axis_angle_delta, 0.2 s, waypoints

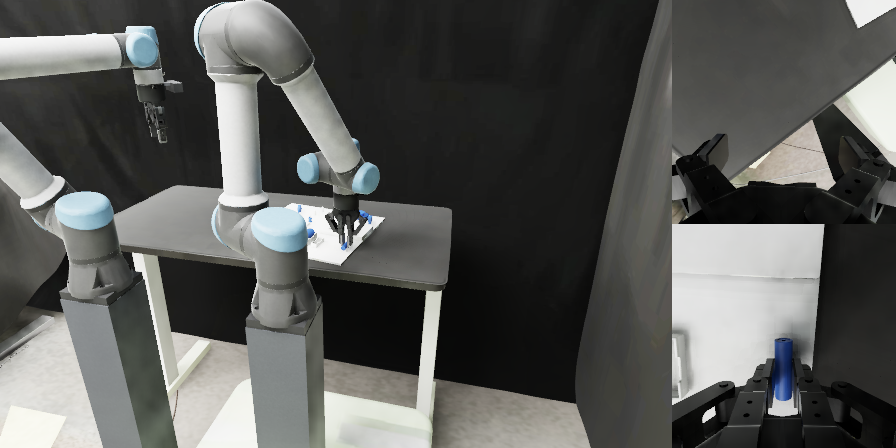R 359 -315 36, 0 0 -100, -14 -99 0, 13. L 330 253 326, 2 1 -100, -67 -74 -3, 85. Camera -807 -576 585, 90 22 -38, 24 -97 -1

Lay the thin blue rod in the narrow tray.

right position: 0.1 0.7 1.1; rotation: -0.12 -0.17 -0.98 0.7; gripper: 0.0
